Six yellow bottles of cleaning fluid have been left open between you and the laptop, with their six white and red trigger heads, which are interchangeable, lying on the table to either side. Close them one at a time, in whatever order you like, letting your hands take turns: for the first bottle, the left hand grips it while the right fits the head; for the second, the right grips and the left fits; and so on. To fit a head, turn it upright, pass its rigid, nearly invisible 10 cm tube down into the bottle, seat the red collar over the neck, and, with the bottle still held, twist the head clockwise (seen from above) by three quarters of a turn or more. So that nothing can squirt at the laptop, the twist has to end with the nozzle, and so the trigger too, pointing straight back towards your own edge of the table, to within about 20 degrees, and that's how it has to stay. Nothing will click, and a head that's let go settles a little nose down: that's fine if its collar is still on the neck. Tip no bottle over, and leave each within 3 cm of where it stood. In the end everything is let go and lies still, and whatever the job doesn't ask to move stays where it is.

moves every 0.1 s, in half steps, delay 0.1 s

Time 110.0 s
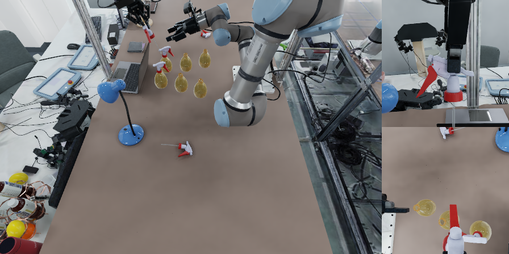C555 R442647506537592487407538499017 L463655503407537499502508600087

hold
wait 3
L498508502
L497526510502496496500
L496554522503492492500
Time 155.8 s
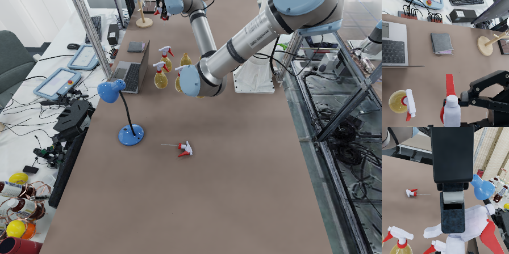C555 R458658552480550416403476508035 L461648549480582553521451584049

R502490496
R500492496
R500494498
R500496498
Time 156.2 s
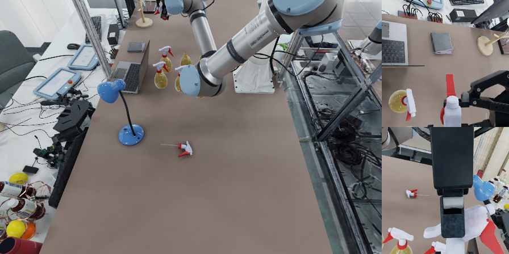C555 R459658552480550416403476508035 L461648549480582553521451584049

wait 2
L498502500500498496500
L496504502
L496504502501498494460
L496502500500498496460
R500498502 L496496502502498498460
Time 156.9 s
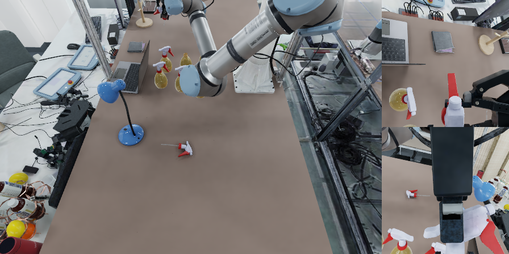C555 R459657551480550416403476508035 L461649549481583553519450585049

L496494500
L496494500500500500464
L498494500500500500480
R500500500500500500517 L498494500500500500483
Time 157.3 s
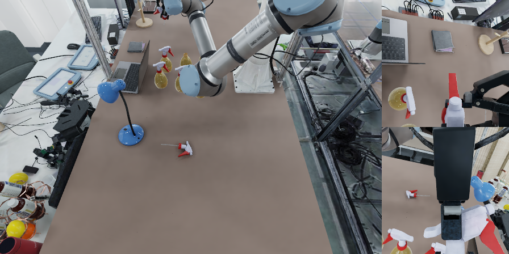C555 R459657552480550416403476508035 L461649549482583553519450584017

R500500500500500500517 L498496500500500502483
R500500500500500500517 L498496500500500502483
R500502500500500500517 L498496500
R500502500500500500517 L498496500
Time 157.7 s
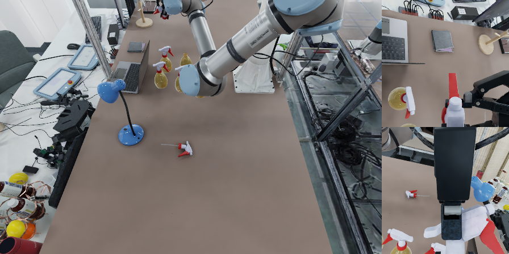C555 R459657552480550416403476508043 L461648549481583553518450585017

hold
R507478534 L509478487
R516458565 L514458473
R523436596500500500536 L516438458
